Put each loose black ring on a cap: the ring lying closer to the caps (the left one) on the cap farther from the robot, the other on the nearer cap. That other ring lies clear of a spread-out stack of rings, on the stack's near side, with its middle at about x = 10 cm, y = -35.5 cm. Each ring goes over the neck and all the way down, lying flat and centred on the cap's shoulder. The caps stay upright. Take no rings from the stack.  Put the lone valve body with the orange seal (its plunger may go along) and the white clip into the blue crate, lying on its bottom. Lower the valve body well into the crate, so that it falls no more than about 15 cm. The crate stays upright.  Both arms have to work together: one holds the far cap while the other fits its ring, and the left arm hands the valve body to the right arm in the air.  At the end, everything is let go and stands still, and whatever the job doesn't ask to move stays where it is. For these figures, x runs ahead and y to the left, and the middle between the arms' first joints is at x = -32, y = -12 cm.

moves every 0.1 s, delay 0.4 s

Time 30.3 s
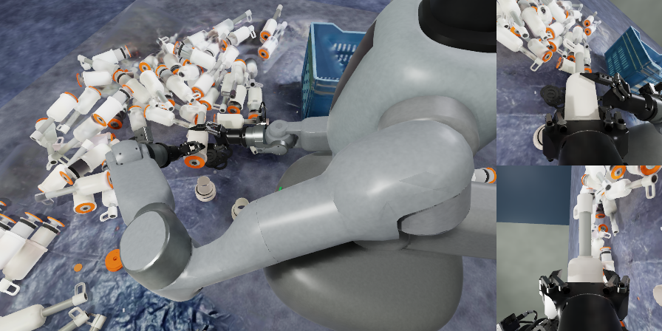C554 R452690418403520515520598500076e614657396 L459693407538566564587450500065e473610286

R499499500500499500486
hold
hold
hold
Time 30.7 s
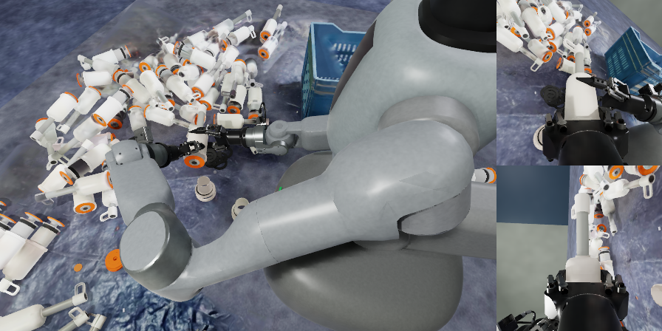C554 R453691418403520515521598500065e614656400 L459692407538566564587450500065e473610286

hold
L500500500500500500532
L500500500500500500532
Re500499521 L497496496500500500525
Re500498528 L494491492500500500508e493483495
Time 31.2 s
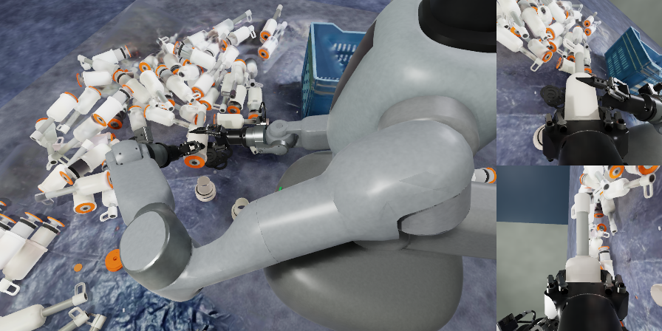C554 R453691418403521515521598500065e614656400 L459692407538566564586450500065e473610286

R502497504502501501490 L486480480e492474485
R504495510502504502490 L481472470
R510489525502509505490e507497510 L479475456499495505500
R515485538501513508490e509496510 L480482447498491509500
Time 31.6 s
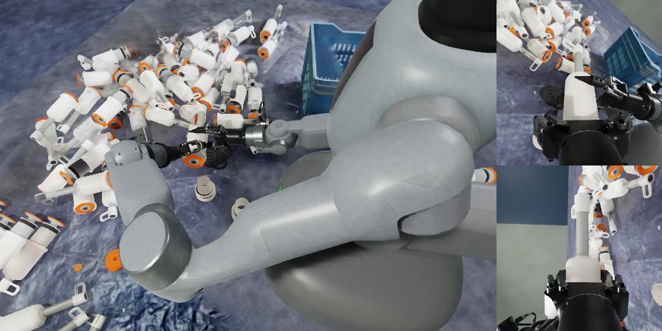C554 R452691418403521515521598499065e614656404 L459691406539566565586449500095e473608284

R521483547503514508490 L489498441498487512500
R526482554503517508490 L496510444498483516500e535487431
R529480558502519508490 L504519443498482516500e540488437
R530479556501518508490e509497499 L506518446498484515500
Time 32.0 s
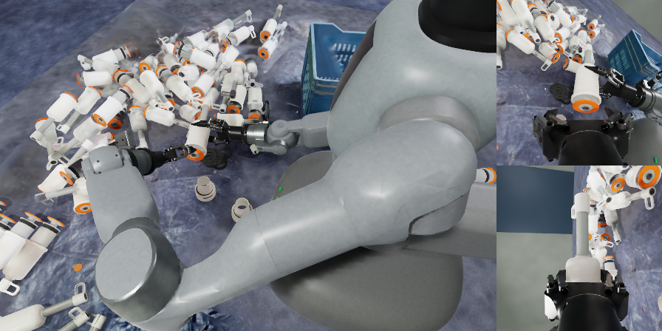C554 R455687426404515525515599499065e616656408 L450683391532569565589454505096e473599271

R534480555501517506490e511495505 L505519449498484514500
R536480553501515504490 L503517452498484514500
R540481551500514502490 L504514461498488511500
R543480550500514501490 L504512468498490508500
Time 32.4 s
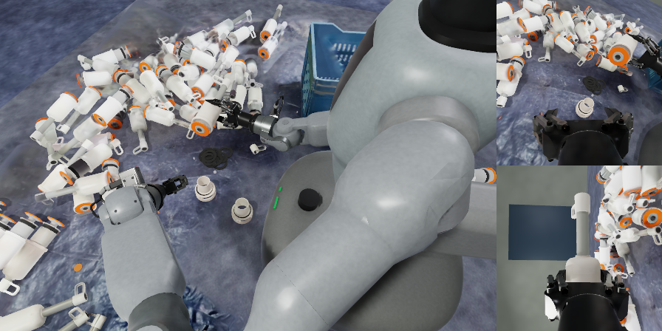C554 R466679448412503548503600500065e620654406 L443688366496575567592477531096e487594244

R546481548499513500490 L501508479499493505500
R547482547499512498490 L503506487499496503500
R550482545498510496490 L500501494
R552482542497509495490 L502501498
